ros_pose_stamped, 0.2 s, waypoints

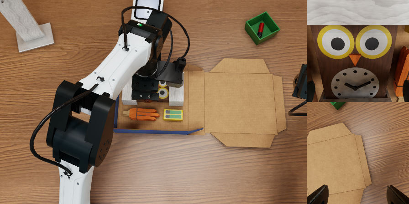R 302 -280 217, 45 -2 -89, -26 -96 -11, 61. L 374 83 56, -3 1 -100, -100 4 3, 87. Camera 35 39 905, 32 3 -95, -1 -100 -4
right_pose: {position: {x: 0.3020, y: -0.2805, z: 0.2167}, orientation: {x: -0.963, y: 0.141, z: -0.229, w: 0.024}}
right_gripper: {position: 0.0608}
left_pose: {position: {x: 0.3743, y: 0.0832, z: 0.0565}, orientation: {x: 0.694, y: -0.720, z: -0.015, w: 0.009}}
left_gripper: {position: 0.0874}

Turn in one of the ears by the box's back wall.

right_pose: {position: {x: 0.3128, y: -0.2206, z: 0.1867}, orientation: {x: -0.972, y: -0.091, z: -0.211, w: 0.059}}
right_gripper: {position: 0.0622}
left_pose: {position: {x: 0.3744, y: 0.0932, z: 0.1065}, orientation: {x: 0.696, y: -0.718, z: 0.000, w: 0.003}}
left_gripper: {position: 0.0877}
